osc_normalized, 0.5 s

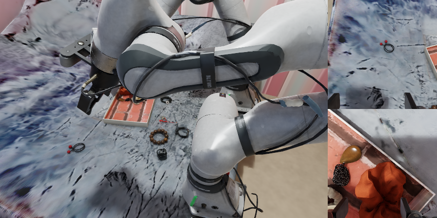R 591 -146 48, -1 -1 -100, 80 -59 0, 75. L 346 359 388, 46 -1 -89, 1 -100 1, 89. Camera -21 701 767, 30 -69 -66, -91 -40 0

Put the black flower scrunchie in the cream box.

[-0.320, -0.081, 0.381, 0.004, -0.008, -0.419, 0.17, 0.000, 0.000, 0.000, 0.000, 0.000, 0.000, -0.99]
